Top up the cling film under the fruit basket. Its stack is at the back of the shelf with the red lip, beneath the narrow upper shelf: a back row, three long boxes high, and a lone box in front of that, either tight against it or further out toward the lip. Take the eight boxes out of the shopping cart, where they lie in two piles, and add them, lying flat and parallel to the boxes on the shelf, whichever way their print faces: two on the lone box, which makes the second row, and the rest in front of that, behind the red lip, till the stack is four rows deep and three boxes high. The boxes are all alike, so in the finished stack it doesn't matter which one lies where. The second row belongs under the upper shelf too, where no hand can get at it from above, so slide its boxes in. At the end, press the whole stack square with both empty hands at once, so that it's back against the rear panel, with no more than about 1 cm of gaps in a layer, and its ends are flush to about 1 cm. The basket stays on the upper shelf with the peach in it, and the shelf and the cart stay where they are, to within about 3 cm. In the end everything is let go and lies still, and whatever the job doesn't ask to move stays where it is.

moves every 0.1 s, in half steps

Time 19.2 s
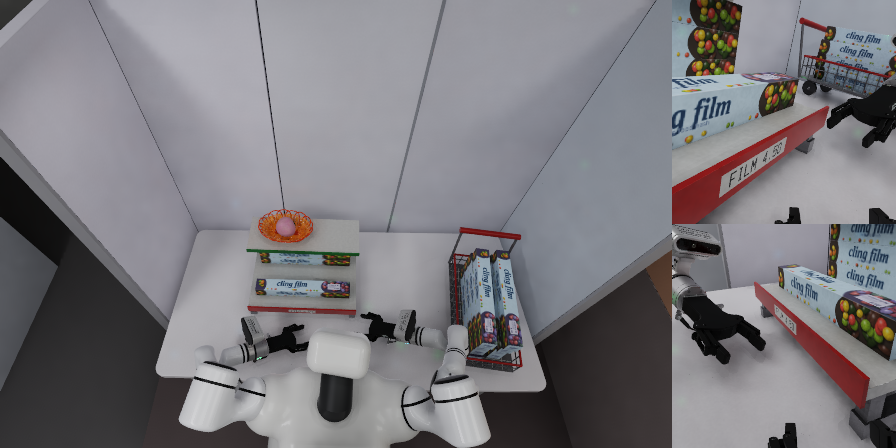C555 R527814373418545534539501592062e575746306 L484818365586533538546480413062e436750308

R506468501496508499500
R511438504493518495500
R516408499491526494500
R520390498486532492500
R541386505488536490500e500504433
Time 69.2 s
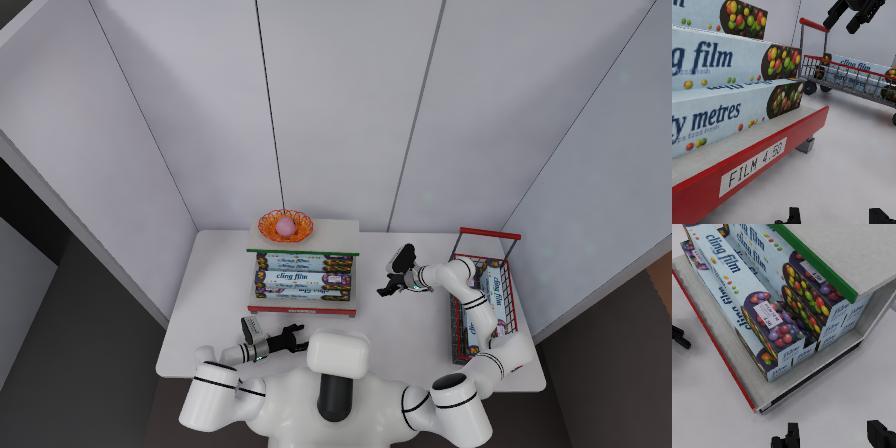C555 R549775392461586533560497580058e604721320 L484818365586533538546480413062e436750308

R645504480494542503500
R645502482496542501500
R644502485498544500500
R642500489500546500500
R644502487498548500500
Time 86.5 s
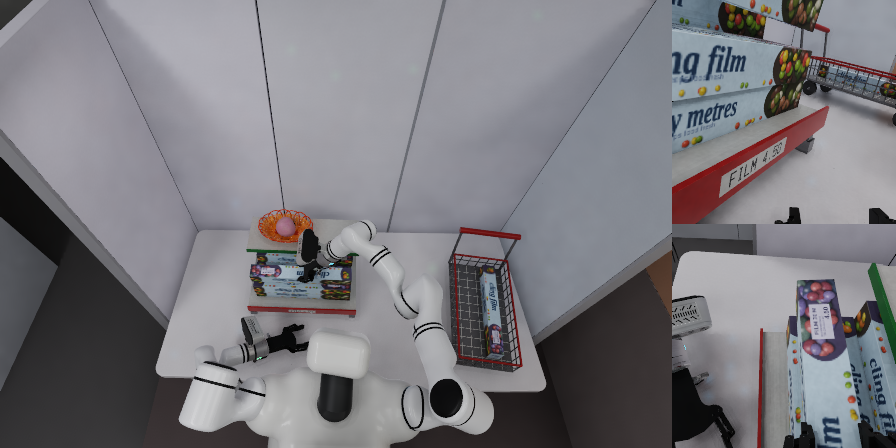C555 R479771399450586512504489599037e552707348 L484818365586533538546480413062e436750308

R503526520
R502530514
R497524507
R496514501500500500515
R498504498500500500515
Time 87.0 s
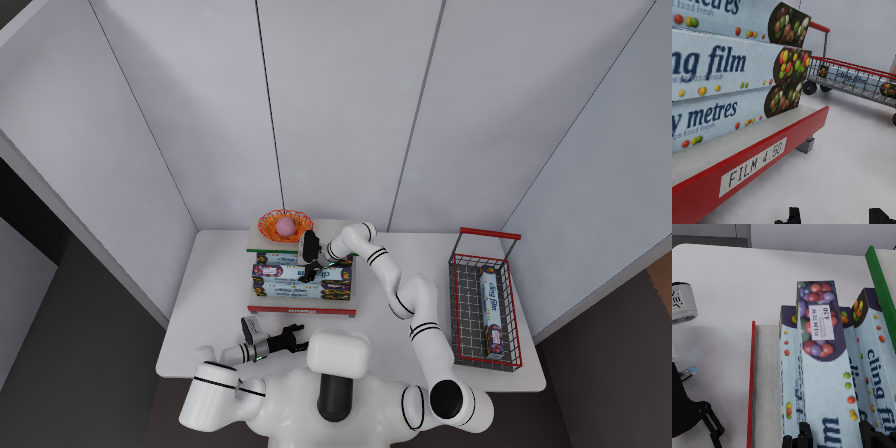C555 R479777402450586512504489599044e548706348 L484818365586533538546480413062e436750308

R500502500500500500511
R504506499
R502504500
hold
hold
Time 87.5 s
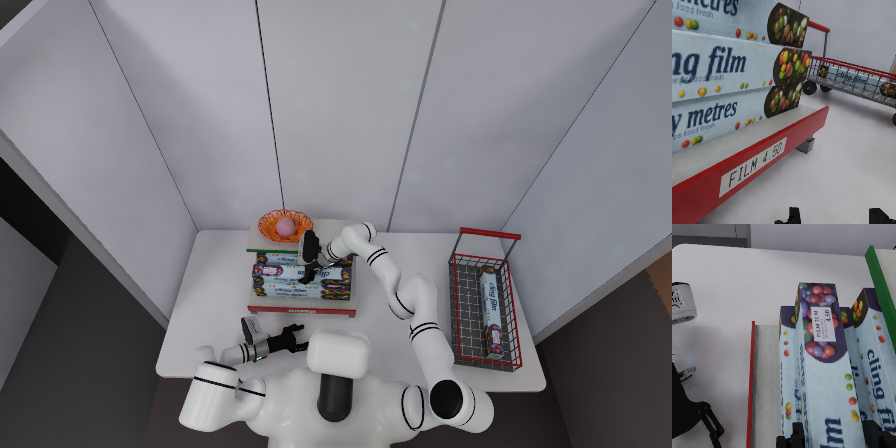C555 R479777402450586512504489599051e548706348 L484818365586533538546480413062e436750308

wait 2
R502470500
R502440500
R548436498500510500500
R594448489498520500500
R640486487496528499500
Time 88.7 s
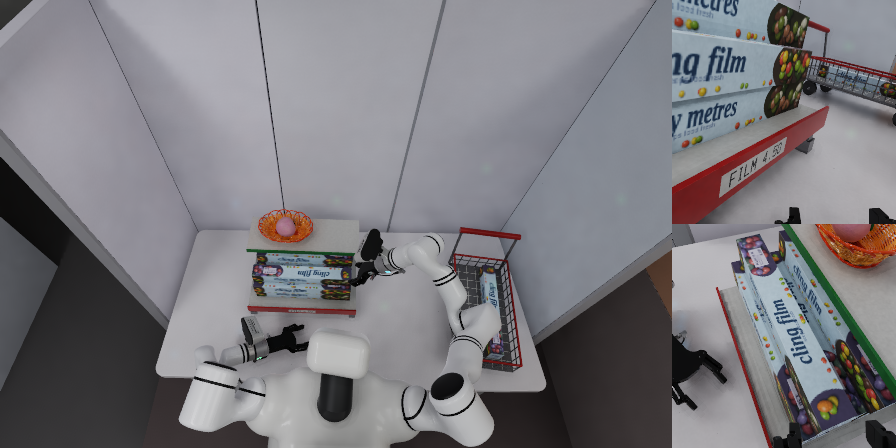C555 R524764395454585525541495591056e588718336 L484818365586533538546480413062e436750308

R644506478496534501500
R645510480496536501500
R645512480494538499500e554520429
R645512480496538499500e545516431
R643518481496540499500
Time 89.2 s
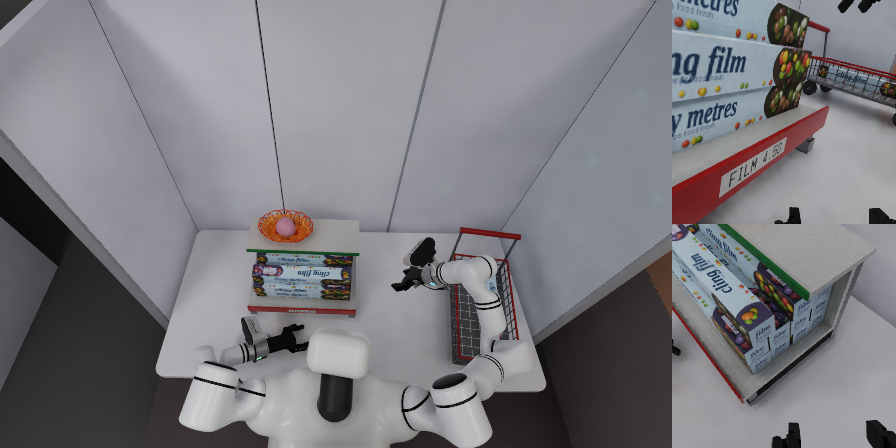C555 R560766391463586536569498573057e603723319 L484818365586533538546480413062e436750308

R643520481496542499500
R642518485498544500500
R642520487498546500500
R642524485498548498500
R640524487498548498500
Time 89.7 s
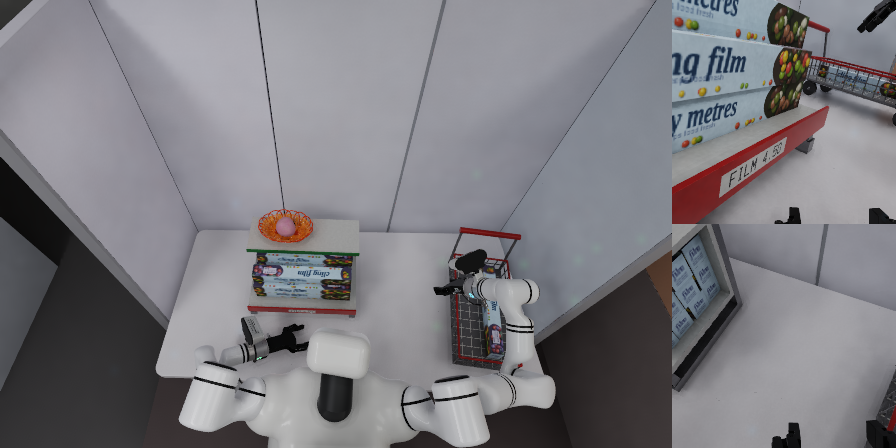C555 R595770388480586547592500540057e610724304 L484818365586533538546480413062e436750308

R640524487498548498500
R642522487500548498500
R640522487500546498500
R640522487500548500500e501500496
R622542490500542500500e492510501
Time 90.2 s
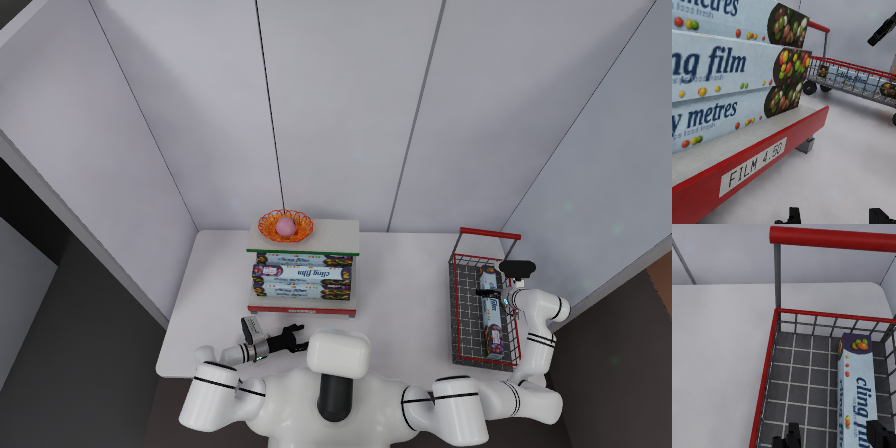C555 R631776386502586551600499498057e611724298 L484818365586533538546480413062e436750308

R598568491498534500500
R550574495498520500500
R518566499500508500500
R498540500
R499514496
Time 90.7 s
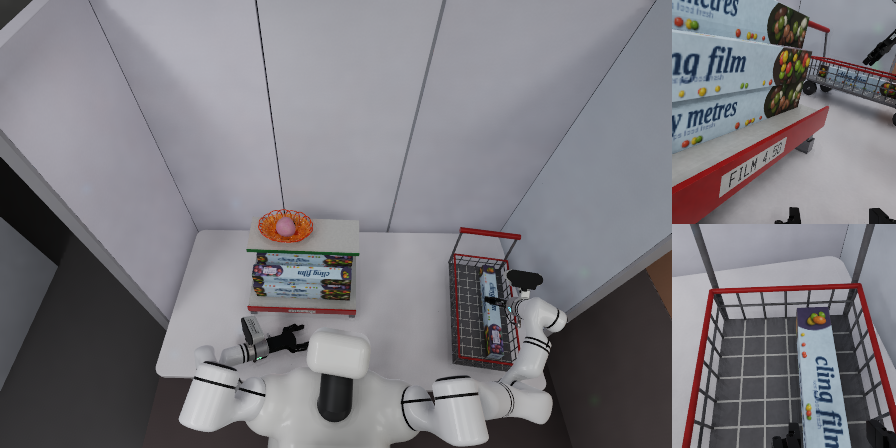C555 R641790385508586550599500485057e608728298 L484818365586533538546480413062e436750308

hold
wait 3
R502522500
R502540502
R498550498498498500496
R496548503
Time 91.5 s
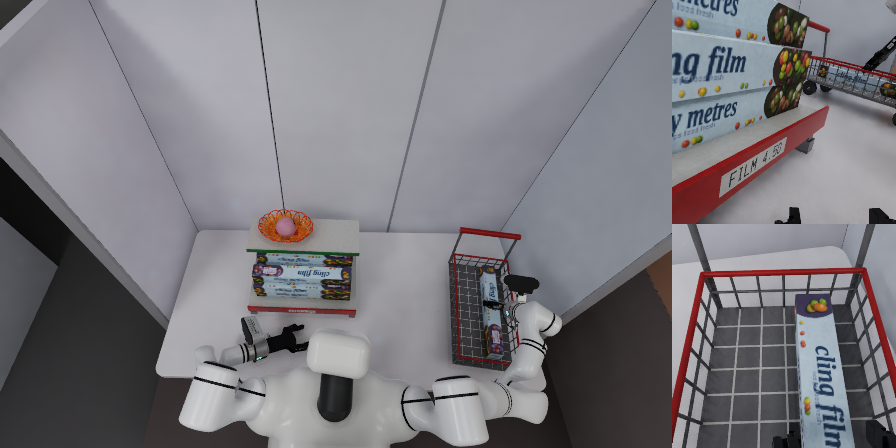C555 R642798384508586550599499486055e607730299 L484818365586533538546480413062e436750308

R498536502
R496526503
R499512504502500500475
R496504503500500500475
R500500500500500500485
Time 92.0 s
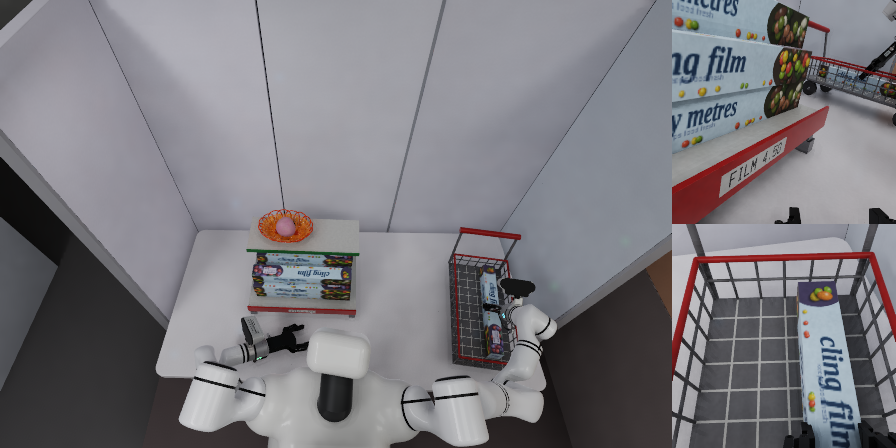C555 R641803385508586550599499486037e606731299 L484818365586533538546480413062e436750308

R500500500500500500492
R500500500500500500493
R500500500500500500493
R498474490
R497448482
R504412489
R505390495
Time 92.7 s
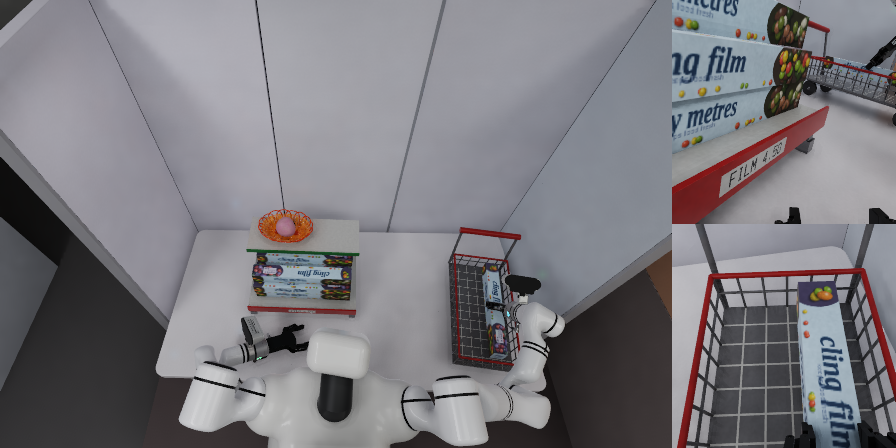C555 R640790382507587549599500485036e608729296 L484818365586533538546480413062e436750308

R476386502502486498490
R448396503502474498490
R405430505500460500490
R381458507500448498504
R365476504500444500500
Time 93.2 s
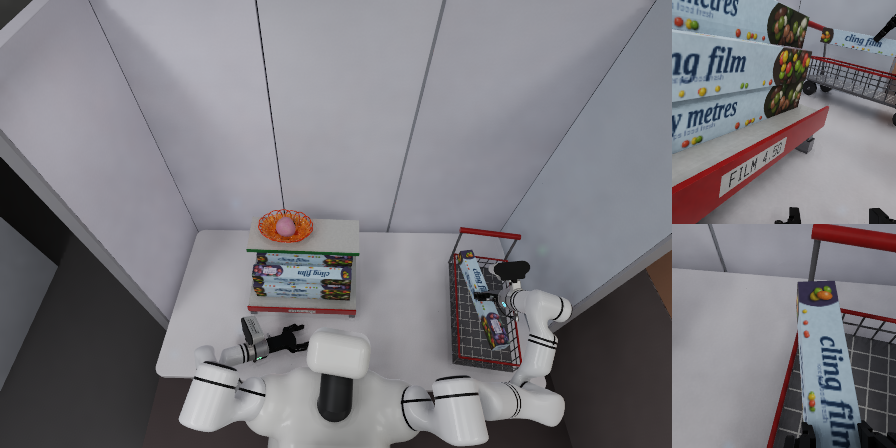C555 R622773383494587549599499514036e612723297 L484818365586533538546480413062e436750308

R367476505502446502490
R363476506500444502490
R361476506500444502490e484502549
R363476506502446500490e480502556
R361478506502446500490
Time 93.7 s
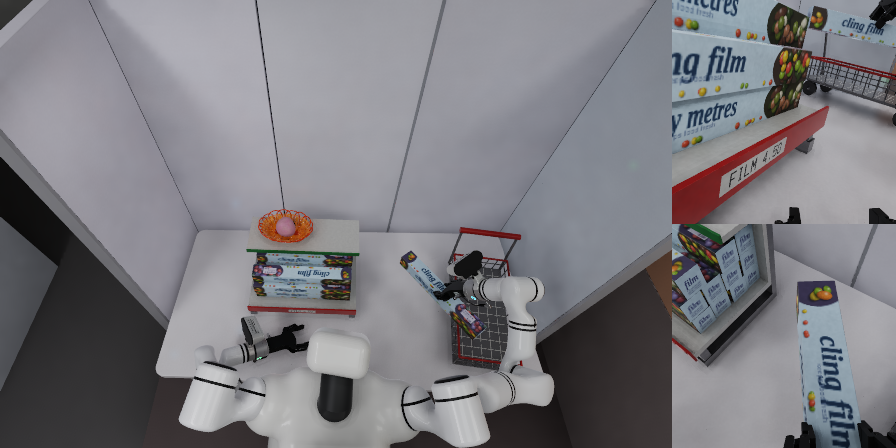C555 R584767383469587539577499563037e609724308 L484818365586533538546480413062e436750308

R359480507502448502490
R361480508504454501490
R359484507506458499490
R359486507506460499490
R359490507508462499490
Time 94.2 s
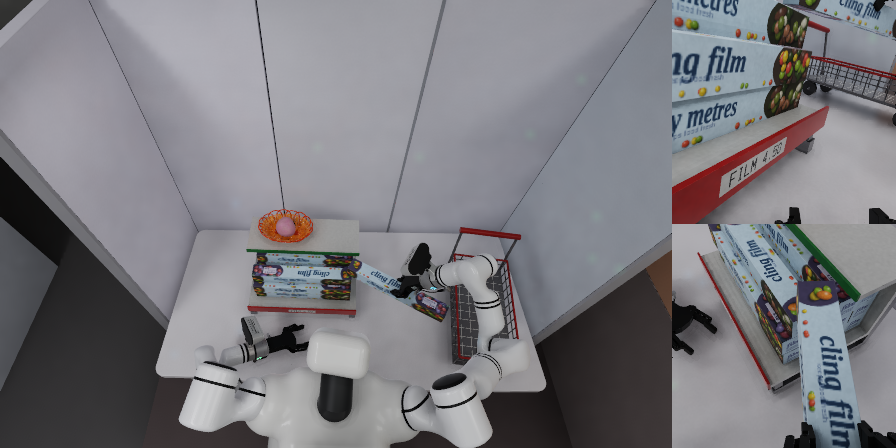C555 R549764384457586527547496588037e600723323 L484818365586533538546480413062e436750308

R359492509508466499490
R357496507510472498490
R359496509510476498490
R359498507510474500490
R357498507512476500490e410500540
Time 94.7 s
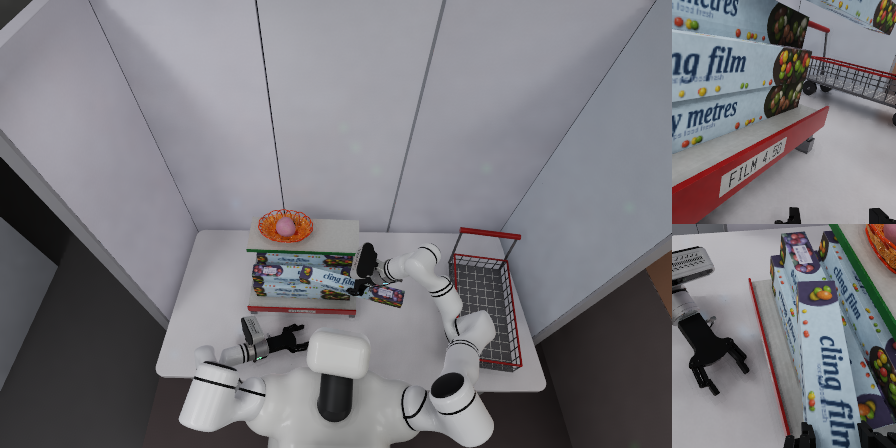C555 R514764386453585523525488596037e582723336 L484818365586533538546480413062e436750308

R357500505510476498490e405496537
R354500504510476498490
R361500504510478500490
R362500502510478500490
R409522502508484499490
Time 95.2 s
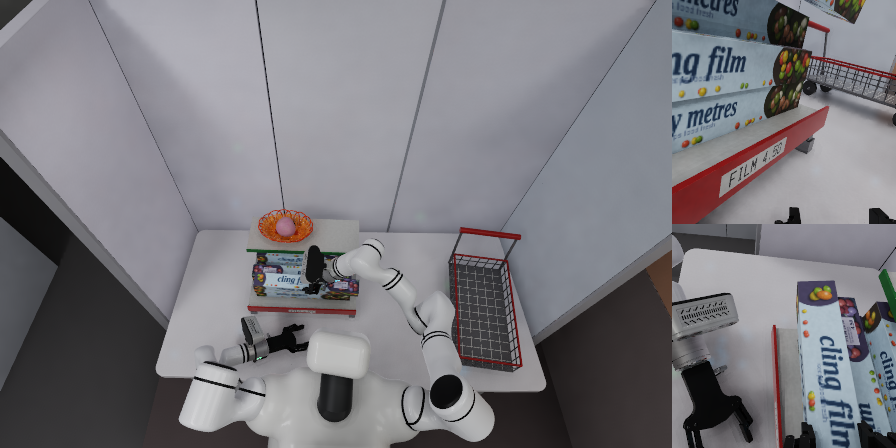C555 R481766388450584520506480598037e561720343 L484818365586533538546480413062e436750308

R453544498504492499490
R488534500e502504498
R494508499e509496503
R499494506
R501496504
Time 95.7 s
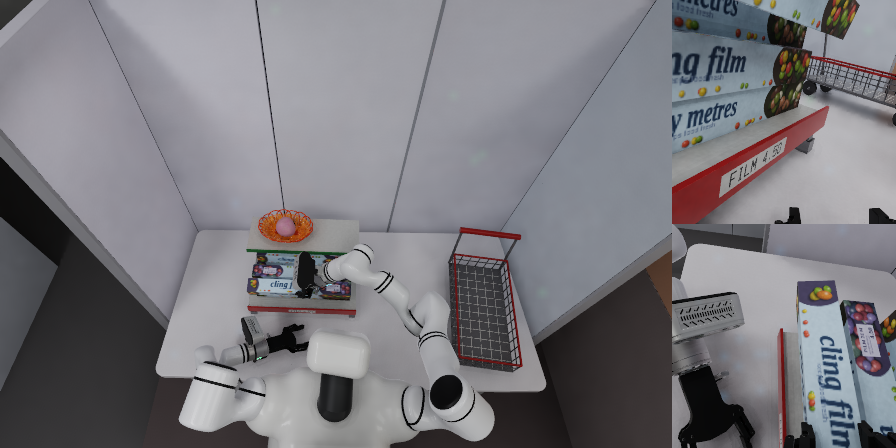C555 R477772387451585520504479598037e558720343 L484818365586533538546480413062e436750308

R498496502
R500496502
R500498502
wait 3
R499516508
R501534516
R505530526
R504514532
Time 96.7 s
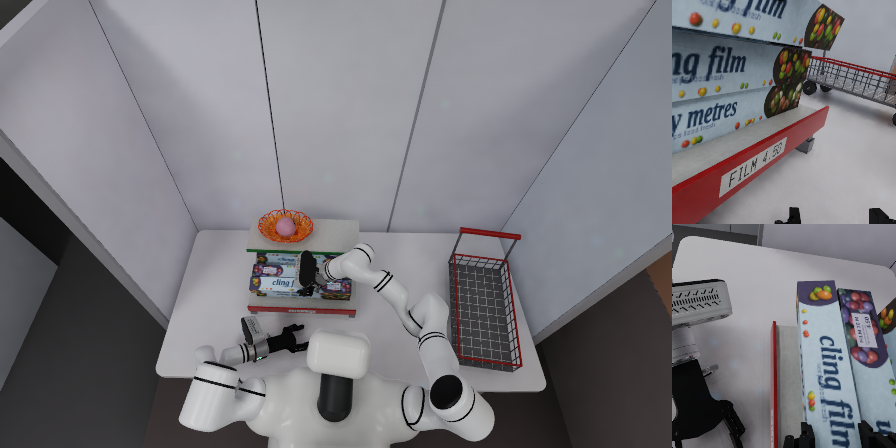C555 R478776391451585520504479598037e558721342 L484818365586533538546480413062e436750308

R500500536496500501490e493464519
R500500536492500501490e486454523
R501500530482500501490
R499504516472500501490
R495500505482500501514
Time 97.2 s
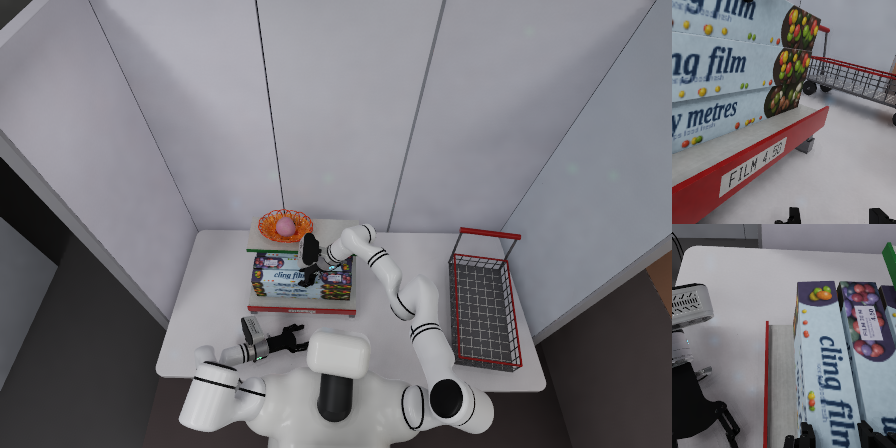C555 R479778398449586508503493600037e549707348 L484818365586533538546480413062e436750308

R496496501496502499513
R498498498500500500509
hold
R504504499
R504504499
R504504499
hold
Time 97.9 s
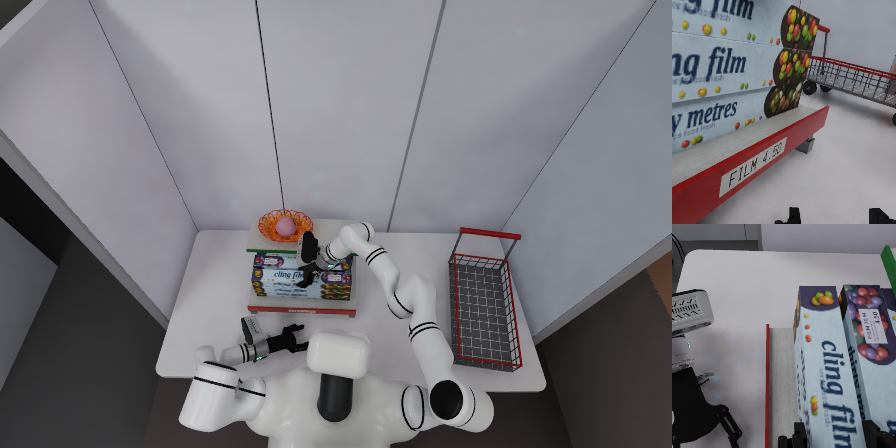C555 R478777398449586507504494600048e547705348 L484818365586533538546480413062e436750308

hold
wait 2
R500474498 L498470498512514508500
R500446498 L494442499523528516500
R506448489510482498500 L495420497534540522500
R512460476520464497500 L493410495539548528500
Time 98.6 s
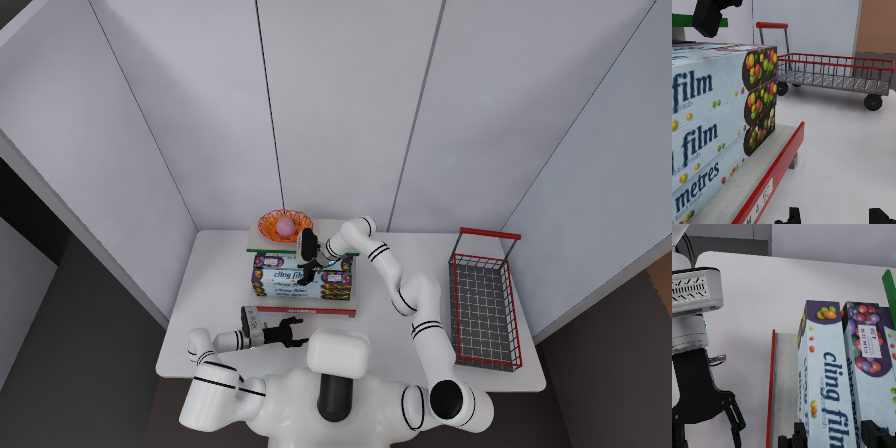C555 R478769396450586506494489599048e551704349 L482805365588539525526503403062e438751308

R522488466523454494505 L485422505542552529500
R525504467525450493505 L477442510542552529500e450482539
R524512465523452494506 L465466520542552531500e437474548
R524510465523452494500 L454478526544550531500
R525512467525452493500 L453486531544550529500
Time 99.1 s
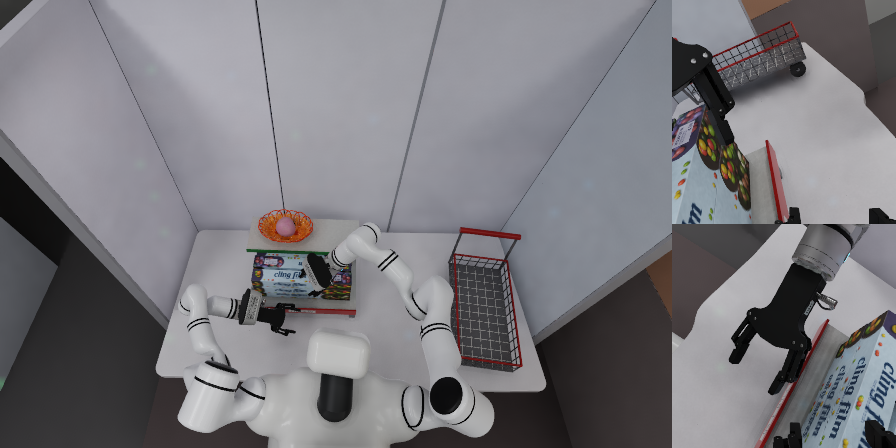C555 R484770387453588504449469580055e559709348 L475794369582557502474541413062e429745318

R523512468525452493500 L455490530542550529500
R525518471525452493505 L453492531540550531500
R526522475525450493505 L455490530542550531500
R530536485523452492500 L455490530542548531500
R529546493523452494500 L455490530542550531500
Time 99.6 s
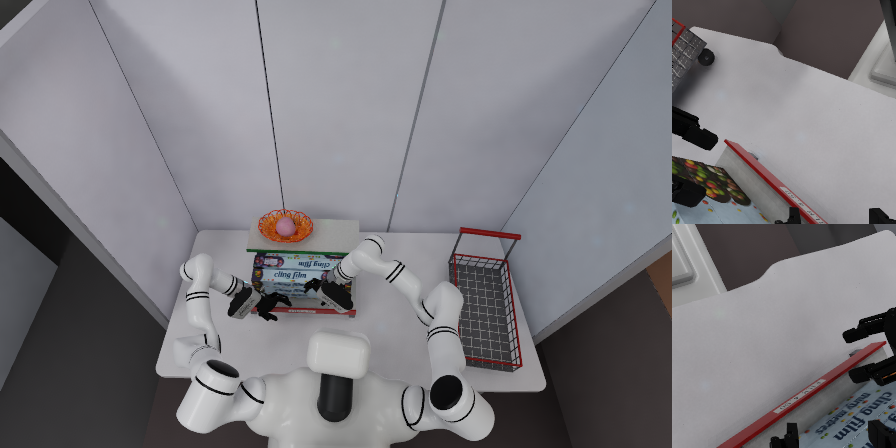C555 R491777381457590504417459539060e566714346 L464792376562578495428554457062e422737329

R531560505523454494500 L455492530542550531500
R533570512523456494500 L455490530542550529500e473478509
R526570518518466497500 L470506540535542526500e483482509
R516564522512476498500 L485520553532534521500
R508552525506488499500 L508530547518518511500
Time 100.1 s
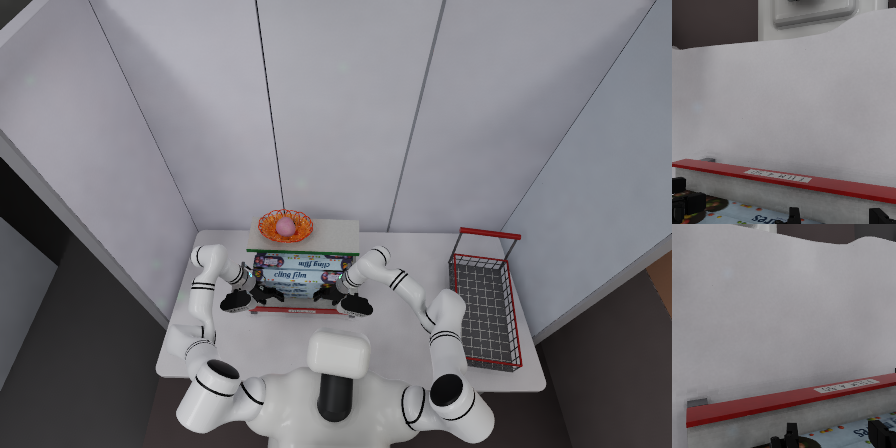C555 R498794386460591506409459502060e568719343 L457794386542591502409542505062e420732333

R500542524 L521534537
R493520519 L519520529
R491502516 L509504527
R491496516 L503500528
R493498518 L499498531
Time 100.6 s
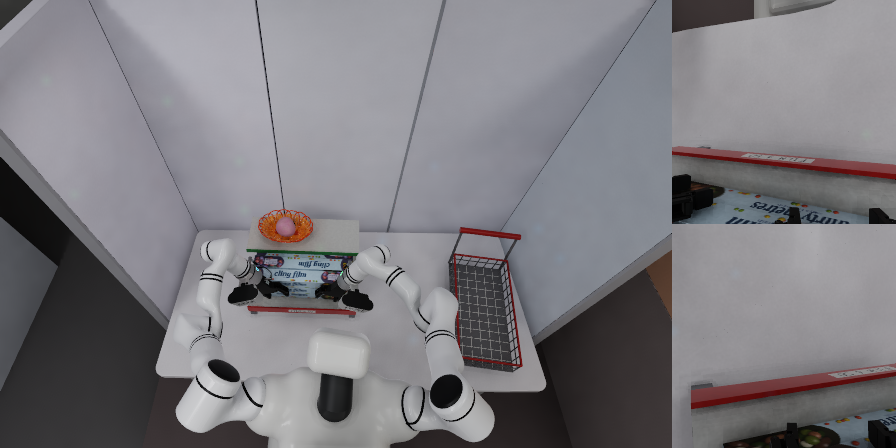C555 R499798391460591506408460501060e564718344 L460798392541591502409541505062e424730338

R493496516 L500496520
R493496518 L500496512
R493494516 L500496510
R494494511 L500496510
R493494507 L500496510
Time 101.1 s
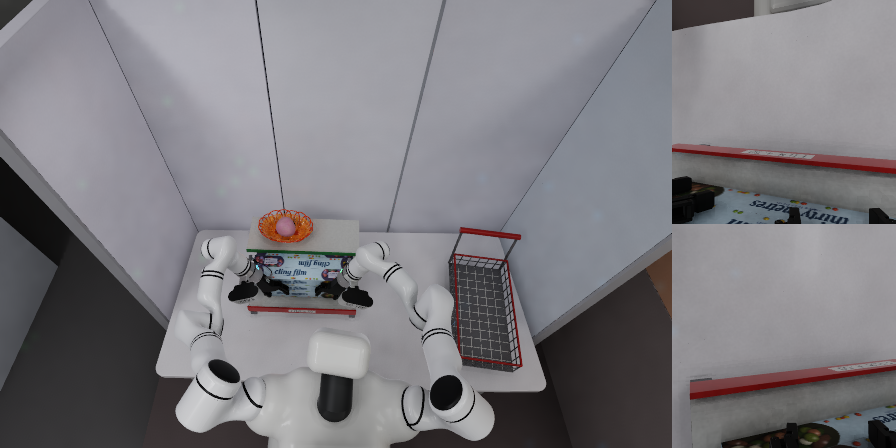C555 R499798392460591505408460502060e561716345 L460798393541591501409541505062e424729340

R493494507 L500496510
R493496507 L500496510
R493496507 L500496510
R495496507 L500496510
R495496507 L499496508
R495496507 L499496508
R495496507 L500498510
R495496507 L500498510
R495496507 L500498510
R497496507 L500496510
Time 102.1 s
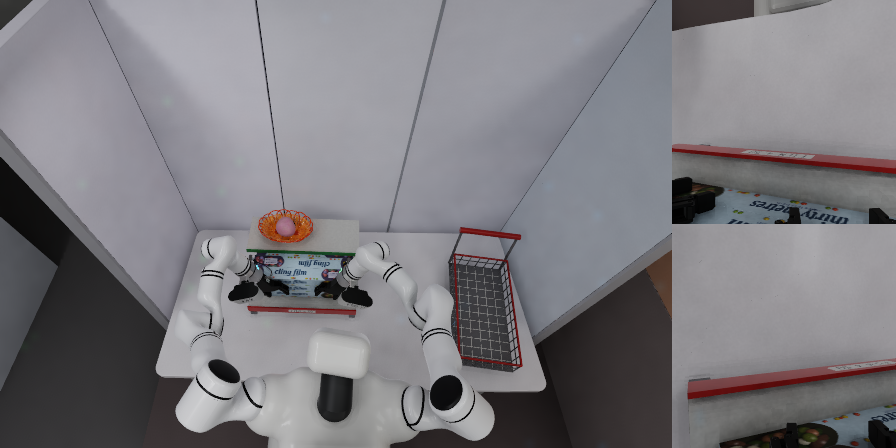C555 R498798393460591505409460502060e562716345 L460798393541591501409541505062e424729339

R497496507 L500496510
R495496507 L500498510
R497496507 L500498510
R497490480 L497490484
R496484456 L495484460
R518474428 L483474430
R534464419 L473464415
R536464429 L470464424
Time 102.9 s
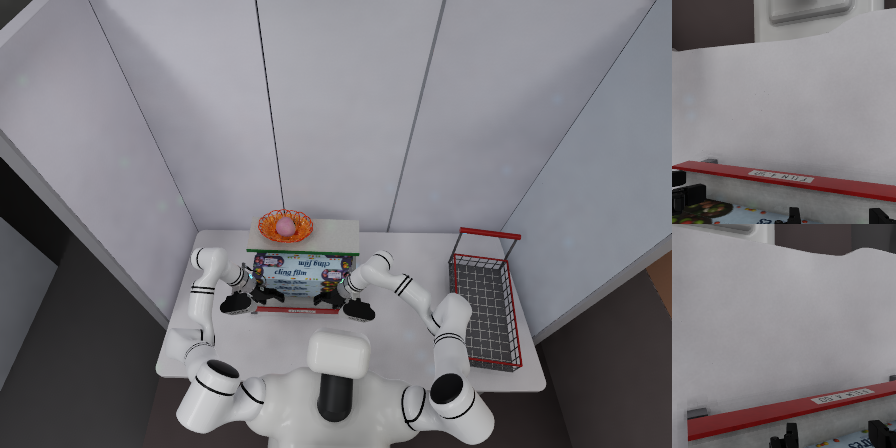C555 R499790379458590507409458501060e573720341 L457790382541591504409541506062e419734331

R532472441 L474470435
R522488466 L485484462
R514502487 L495498483
R509506494 L499502492
R507506493 L501502492
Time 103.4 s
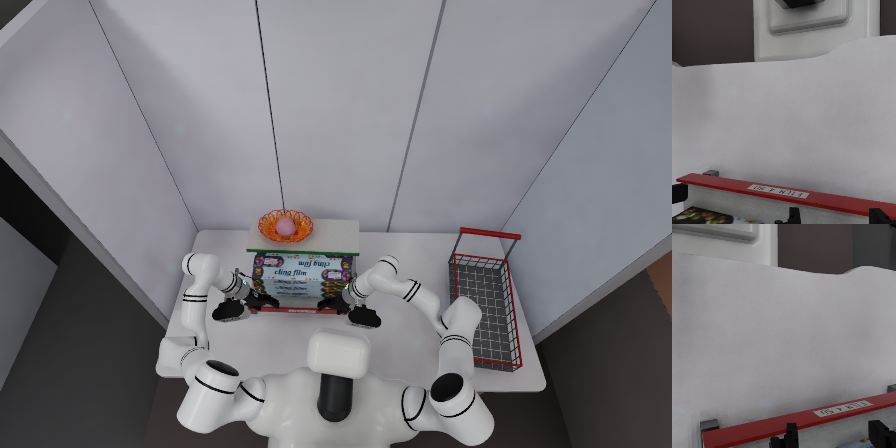C555 R501786374458591507409458501060e578721339 L454786376541591504409541506062e416735327

R507506493 L501502492
R507506493 L501502492
R505504495 L499502494
R504502497
hold
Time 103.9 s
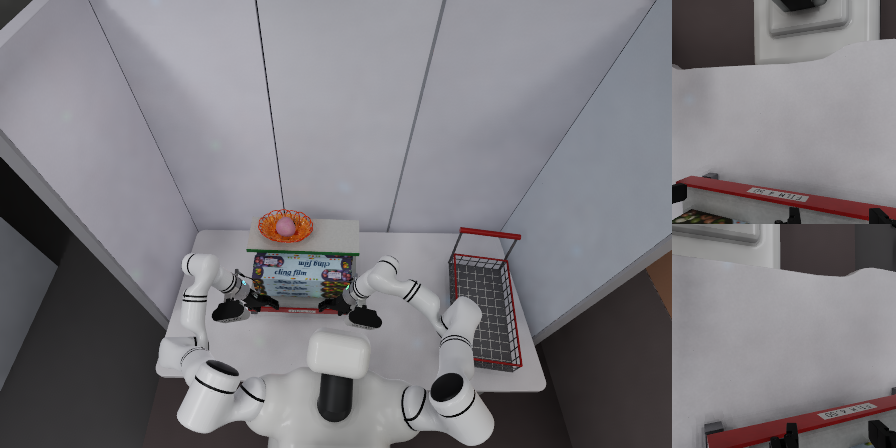C555 R502787374459591506409459501060e578721339 L454787376541591503409541506062e416735327

hold
hold
hold
hold
hold
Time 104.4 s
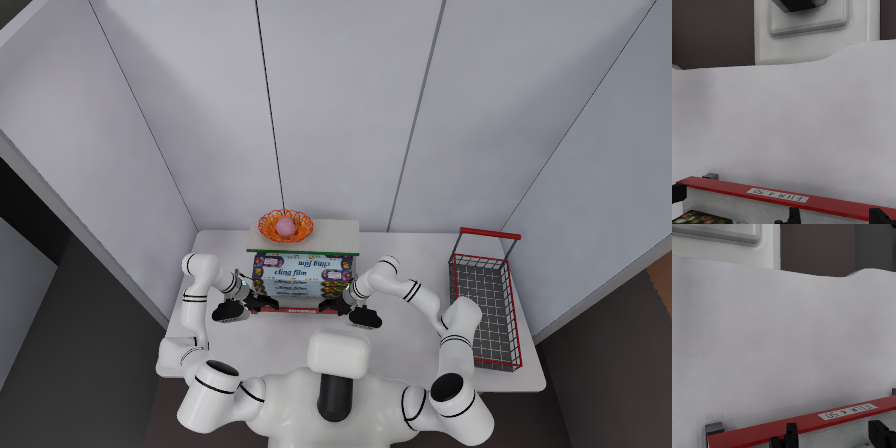C555 R502787374459591506409459501060e578721339 L454787375541591503409541506062e416735327

hold
hold
hold
hold
hold
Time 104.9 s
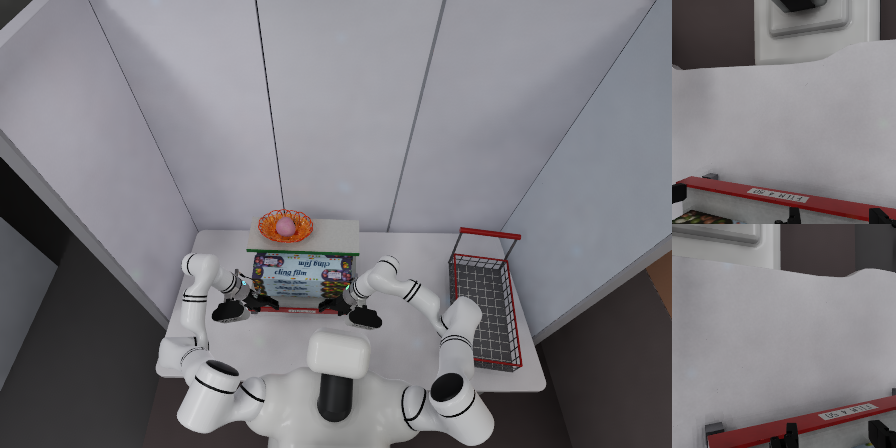C555 R502787374459591506409459501060e578721339 L454787375541591503409541506062e416735327

done
